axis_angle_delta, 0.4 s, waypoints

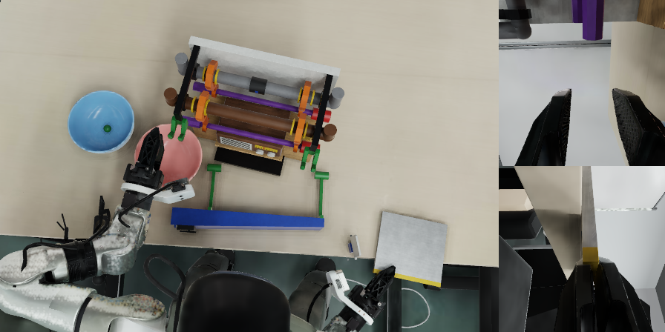R 151 -272 6, 83 -55 1, -2 0 100, 3. L 316 190 151, 99 -11 -2, -2 2 -100, 31. Camera 77 -5 940, 26 3 -97, 13 -99 0

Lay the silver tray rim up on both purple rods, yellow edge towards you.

right position: -0.3 -0.1 4.1; rotation: 0.56 0.74 0.36 0.5; gripper: 0.0
left position: 0.0 0.0 0.0; rotation: 0.57 0.02 -0.82 0.5; gripper: 3.2
